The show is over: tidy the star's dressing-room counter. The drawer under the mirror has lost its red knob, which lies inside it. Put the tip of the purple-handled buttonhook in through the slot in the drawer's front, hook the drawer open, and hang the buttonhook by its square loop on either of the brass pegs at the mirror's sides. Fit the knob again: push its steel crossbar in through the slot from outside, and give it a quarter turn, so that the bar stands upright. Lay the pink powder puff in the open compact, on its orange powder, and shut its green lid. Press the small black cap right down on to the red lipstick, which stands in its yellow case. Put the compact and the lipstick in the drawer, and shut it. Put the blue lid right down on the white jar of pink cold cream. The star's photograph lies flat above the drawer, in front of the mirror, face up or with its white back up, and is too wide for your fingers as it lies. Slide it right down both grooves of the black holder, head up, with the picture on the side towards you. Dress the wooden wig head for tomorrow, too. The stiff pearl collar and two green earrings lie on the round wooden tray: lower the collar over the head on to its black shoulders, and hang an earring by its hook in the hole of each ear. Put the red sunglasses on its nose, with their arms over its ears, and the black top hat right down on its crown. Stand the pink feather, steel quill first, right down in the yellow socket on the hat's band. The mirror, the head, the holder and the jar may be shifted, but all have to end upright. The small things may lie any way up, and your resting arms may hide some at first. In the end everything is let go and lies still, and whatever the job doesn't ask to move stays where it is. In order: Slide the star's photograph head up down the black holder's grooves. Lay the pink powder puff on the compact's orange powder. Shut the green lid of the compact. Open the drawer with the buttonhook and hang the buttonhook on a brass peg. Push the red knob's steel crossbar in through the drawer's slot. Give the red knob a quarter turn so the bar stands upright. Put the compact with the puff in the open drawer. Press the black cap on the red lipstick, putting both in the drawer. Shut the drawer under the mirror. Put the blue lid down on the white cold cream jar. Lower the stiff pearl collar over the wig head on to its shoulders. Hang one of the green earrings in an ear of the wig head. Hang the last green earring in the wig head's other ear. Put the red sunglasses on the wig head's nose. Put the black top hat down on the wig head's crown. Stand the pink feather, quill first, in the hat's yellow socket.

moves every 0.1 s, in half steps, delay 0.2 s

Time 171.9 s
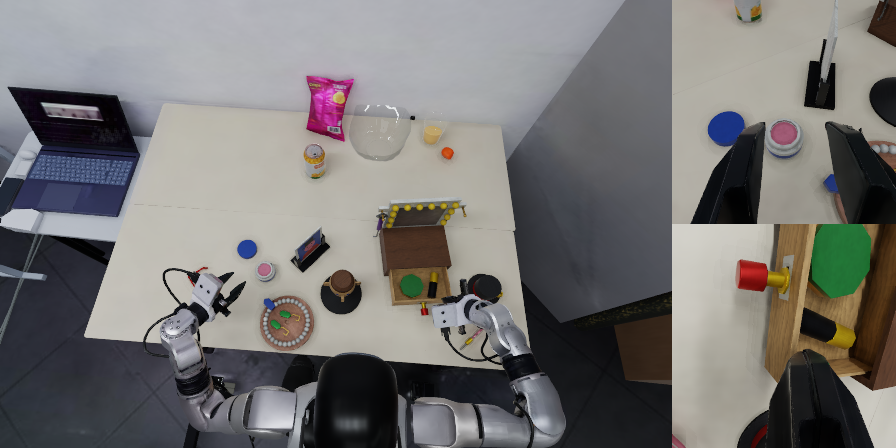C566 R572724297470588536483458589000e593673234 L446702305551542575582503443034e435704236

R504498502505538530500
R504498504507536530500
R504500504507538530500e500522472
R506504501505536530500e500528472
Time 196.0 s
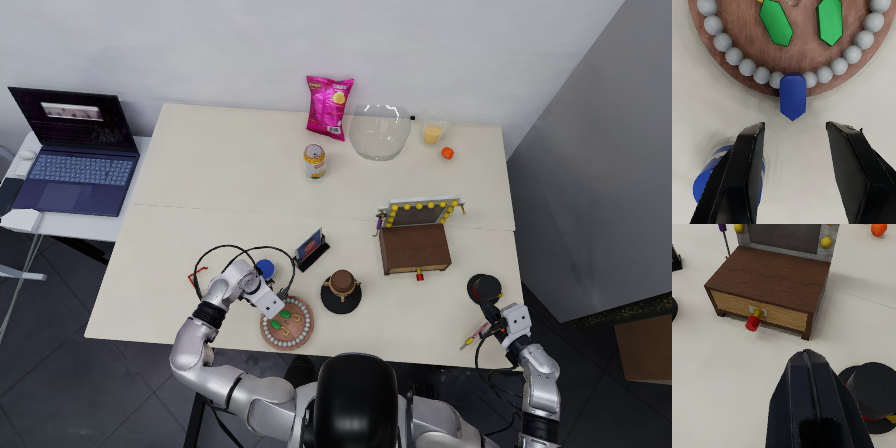C566 R589703292462542582591500542000e588682210 L457729298514599491429504429035e432681261

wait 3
L502522500
L504542500
L504540500
L506534499
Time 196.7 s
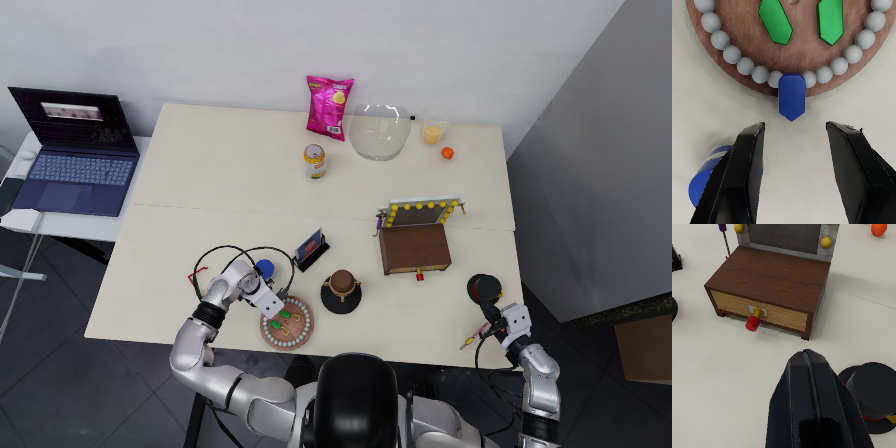C566 R589703292462542582591500542000e588682210 L457731298515598491430504429035e433681261

L506532497e503498506
L508532495e503496508
L504528496
L502518496
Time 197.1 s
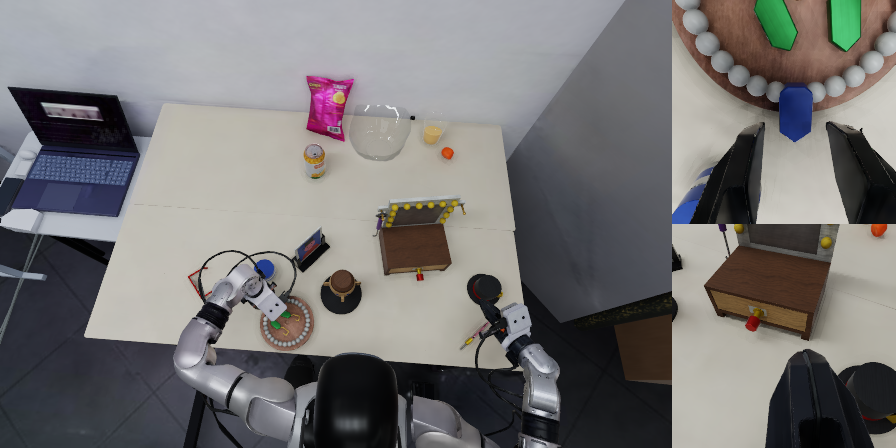C566 R589703292462542582591500542000e588682210 L458737298514599491430504429035e433684262

L504508500
L504502500
L504502500
L504502500498500498465
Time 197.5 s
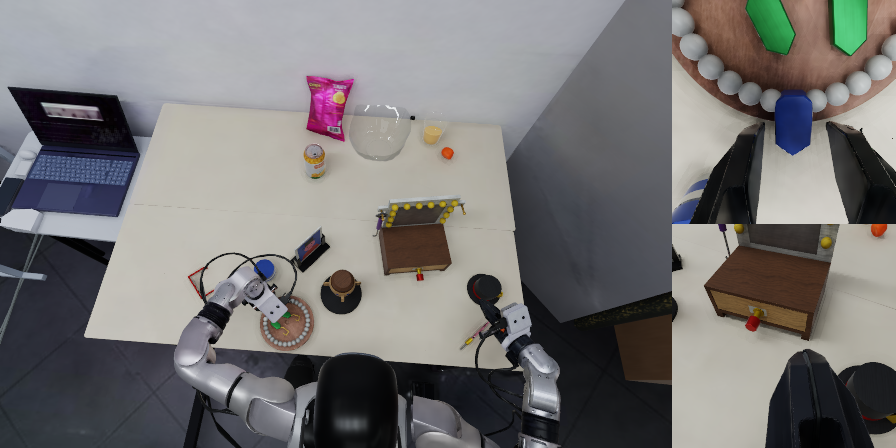C566 R589703292462542582591500542000e588682210 L458739297514599491430503428035e433683262

L504502500500500498465
L504500500500500498478
L502500500500500500480
L500500500500500500480
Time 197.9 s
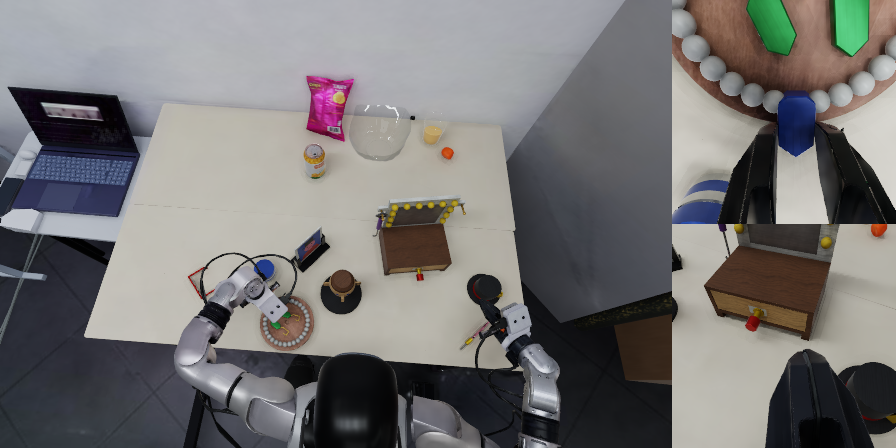C566 R589703292462542582591500542000e588682210 L458740297514599491430503428020e433683262

L500500500500500500480
L502482500
L500462500
L502464500
L506476503
L508490501
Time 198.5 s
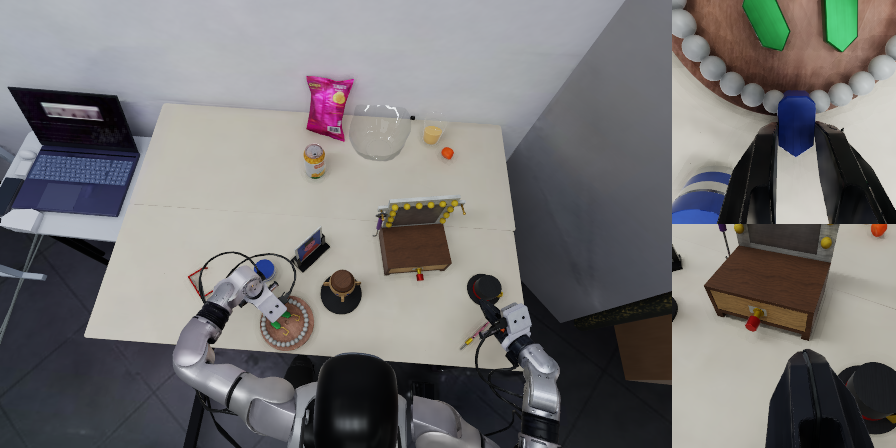C566 R589703292462542582591500542000e588682210 L457737297513599490431502428020e433682262

L504492502
L504492504
L504492504
L504494502
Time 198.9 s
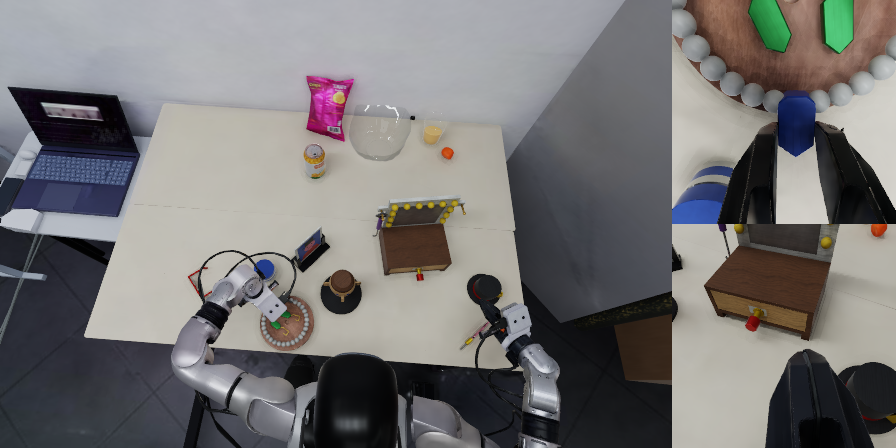C566 R589703292462542582591500542000e588682210 L458736297514599490431502428020e433681262

hold
hold
hold
hold
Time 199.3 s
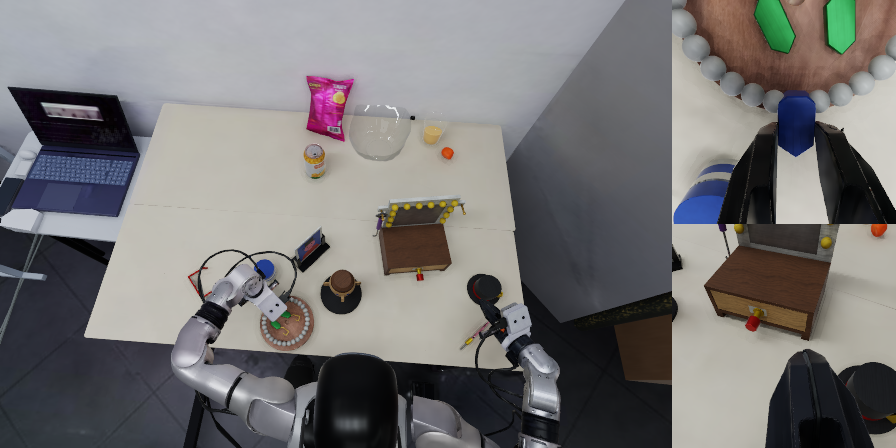C566 R589703292462542582591500542000e588682210 L458735297514599491430503428020e433681261

L497490492500484500490
L494482482500470500490
L494480476500460498490
L500484476500458496490
L500488478500456496490
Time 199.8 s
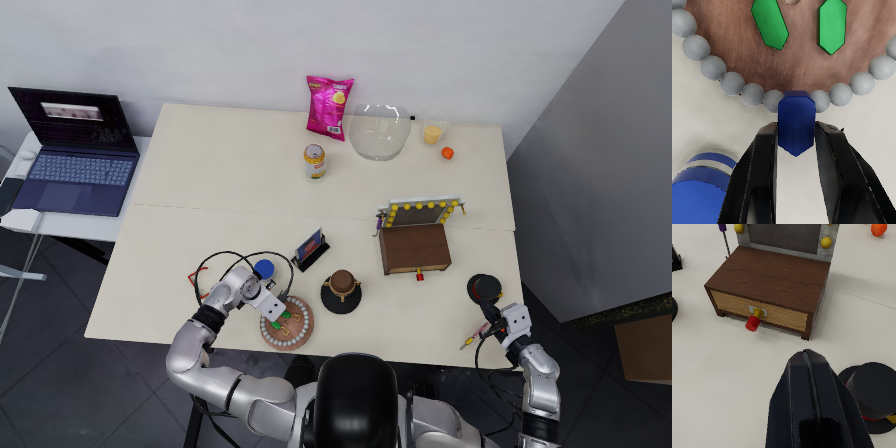C566 R589703292462542582591500542000e588682210 L457733295514599492438503421020e431678259

L500492476500456498490
L498496476500456498490
L498500476500456498490
L496504476500456498490
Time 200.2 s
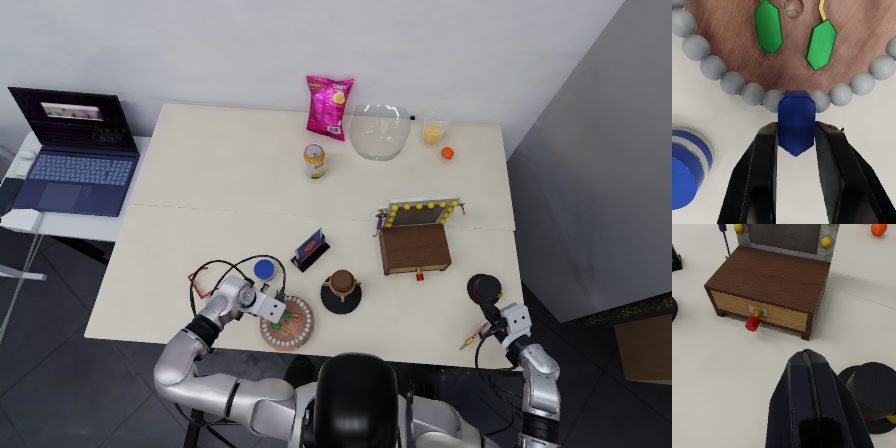C566 R589703292462542582591500542000e588682210 L456730291517599496461503408020e429672254

L496506474500456498490
L494510472498456498490
L496512474498456498490
L494518474498456498490
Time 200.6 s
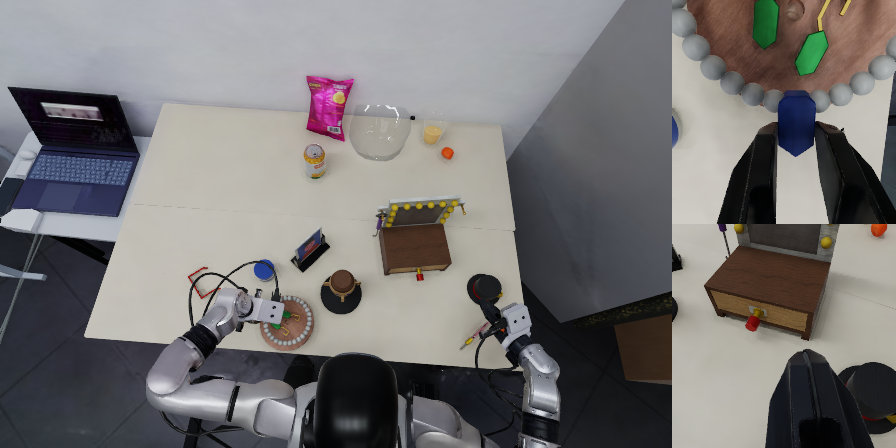C566 R589703292462542582591500542000e588682210 L455730287518598502486504401020e429666250

L491522471498454500490
L489530469496456500490
L491532471496462500490
L492528475496472500490
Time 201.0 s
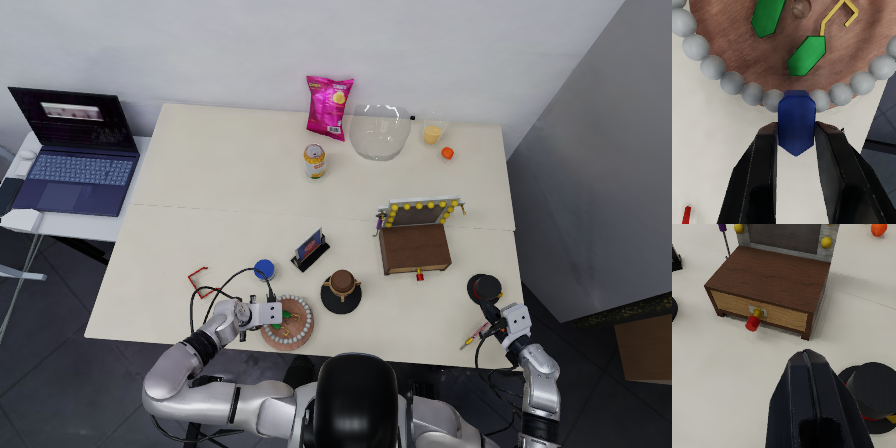C566 R589703292462542582591500542000e588682210 L455732284518598507512505401020e430663248

L492526481496484500490
L493526487496492500490
L493526491
L493522493
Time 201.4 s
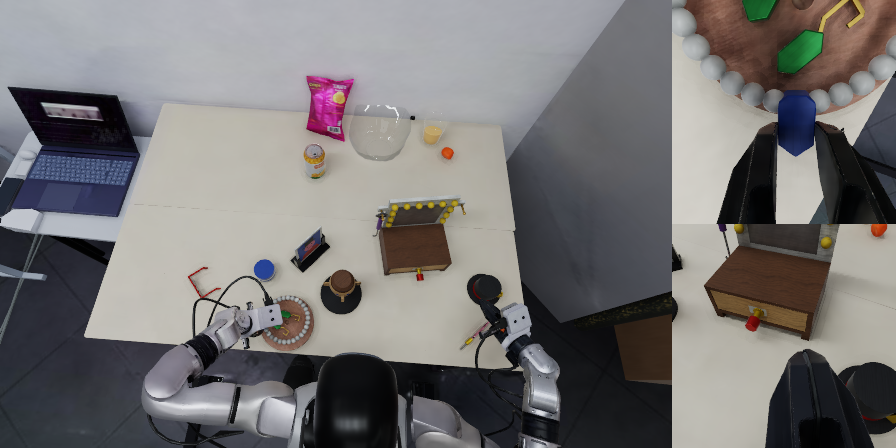C566 R589703292462542582591500542000e588682210 L455736282517598509526504403020e430663248

L489520493
L490522495
L490518495
L492514495
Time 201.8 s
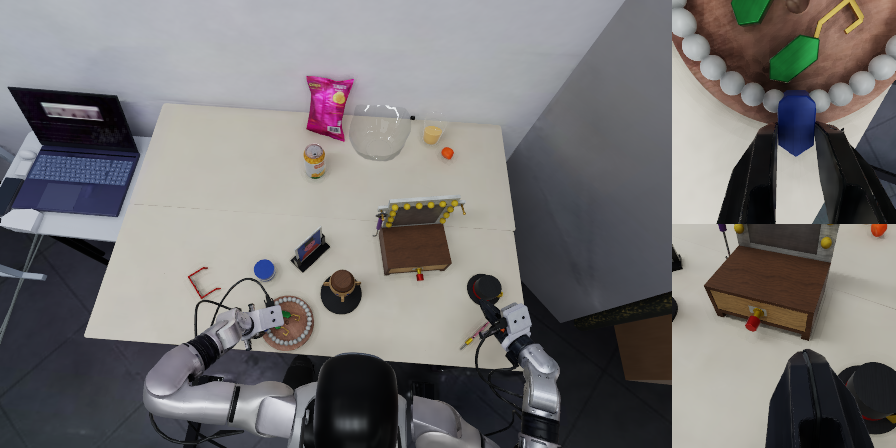C566 R589703292462542582591500542000e588682210 L456738281519598508527503404020e429665248

L489510493
L491510493
L491508493498500502514
L492508495498500502511
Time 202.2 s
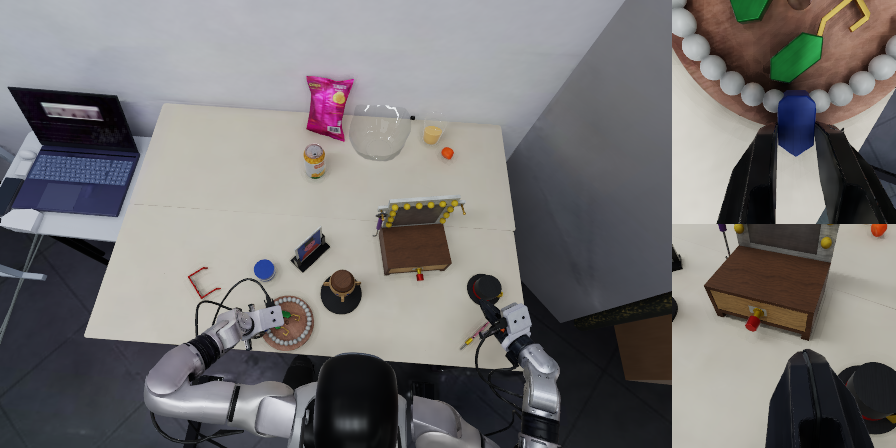C566 R589703292462542582591500542000e588682210 L456739281518598508527503404020e429666249

L493506495498500502509
L496504496
L498502496
hold
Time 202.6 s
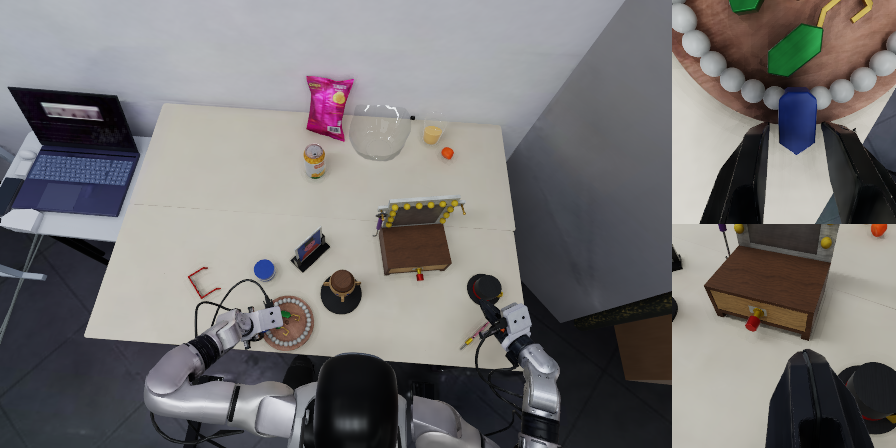C566 R589703292462542582591500542000e588682210 L455740281518598508527503404029e429666249

L502500500505500486500
L504500500507502469500
L504496504512500459500
L513494509514500453500
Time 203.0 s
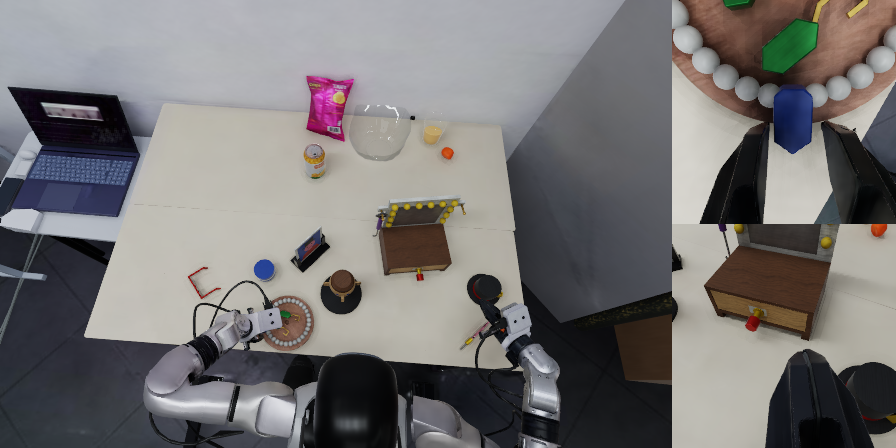C566 R589703292462542582591500542000e588682210 L454741280521598508527502404029e429665248

L511494507516500452500
L509494507514500453500
L508494505514498453500
L506494503514498453500
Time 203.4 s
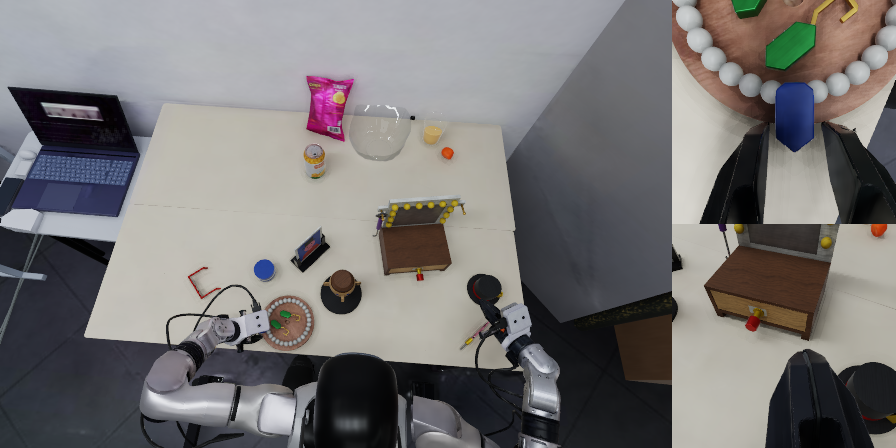C566 R589703292462542582591500542000e588682210 L454740280544588515527503404029e429664247

L504496504514498455500
L500496504512498457500
L496496502508498473500
L492496503505498488500
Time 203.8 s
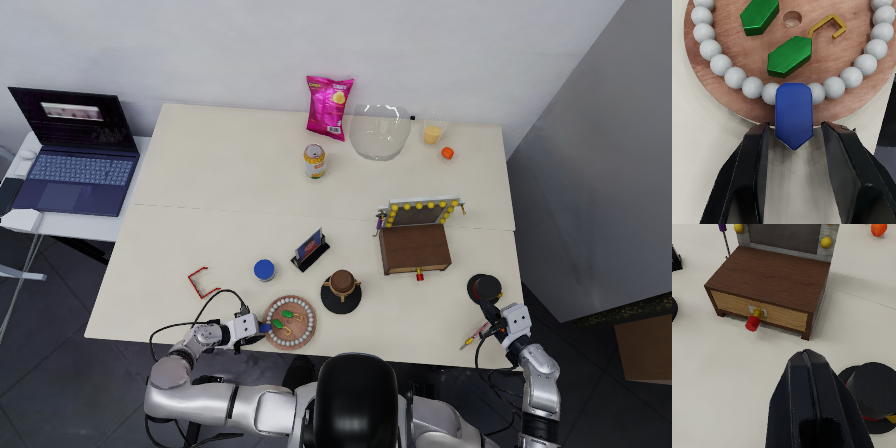C566 R589703292462542582591500542000e588682210 L455740281567571521528503404029e428671246

L494494503
L498496504
L498498502
L496498504
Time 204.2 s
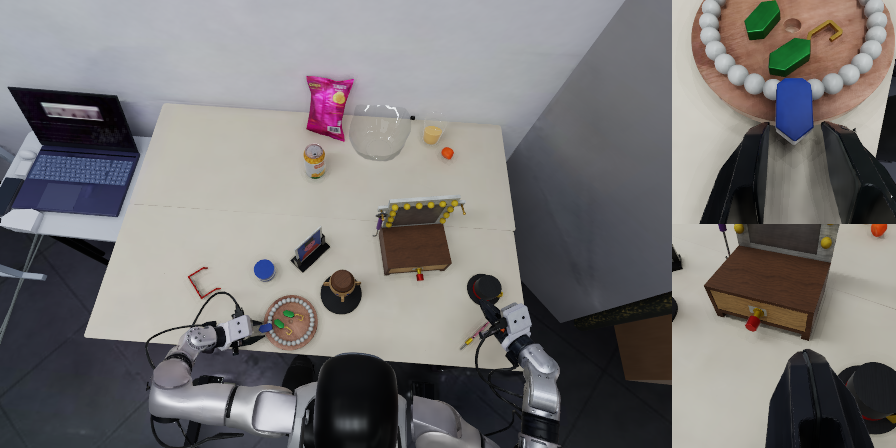C566 R589703292462542582591500542000e588682210 L455740280573565523527503404029e427676246

L496498502
hold
hold
hold
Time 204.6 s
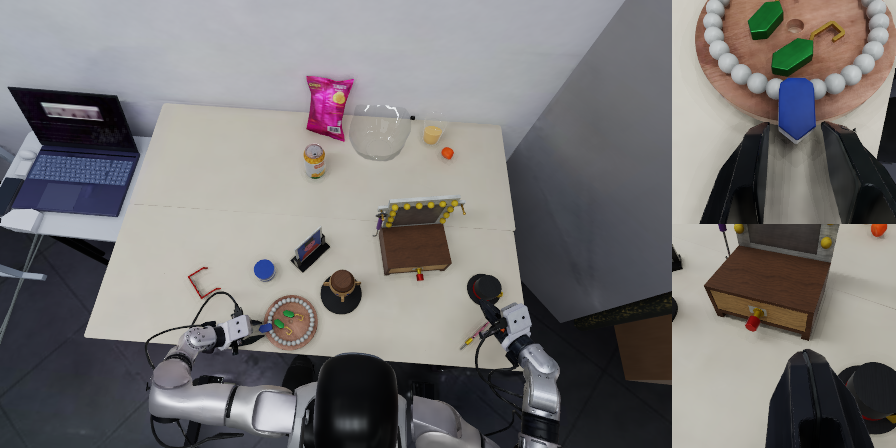C566 R589703292462542582591500542000e588682210 L454740281573564524529503404029e427676246

hold
L504500502
L510498503
L516498505
L520498504500504500500
L514500503
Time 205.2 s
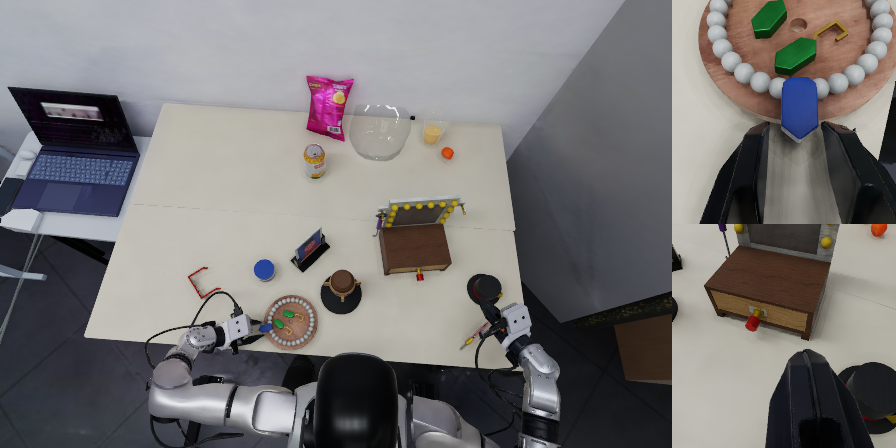C566 R589703292462542582591500542000e588682210 L455740281572565525530503405029e427676246

L508500501
L504498502500502500470
L504498502500502500470
L504498502502502500480
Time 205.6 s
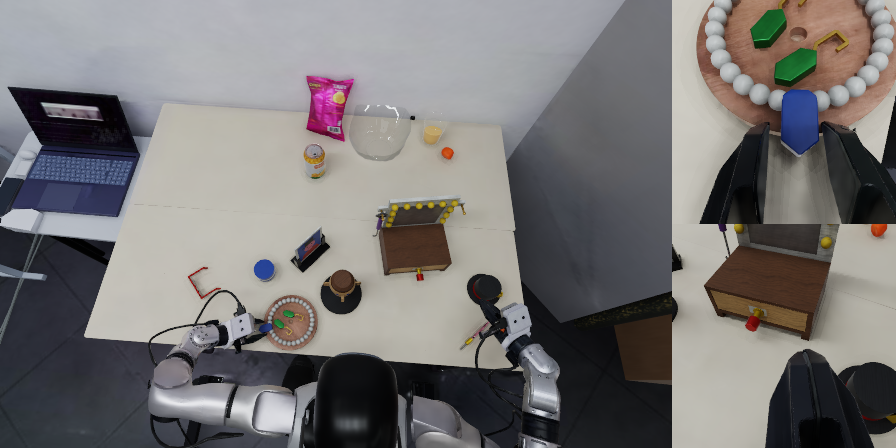C566 R589703292462542582591500542000e588682210 L456740282572565524529502404025e427675246

L504498502502502500480
L502498502502502500480
L502484500
L502468500
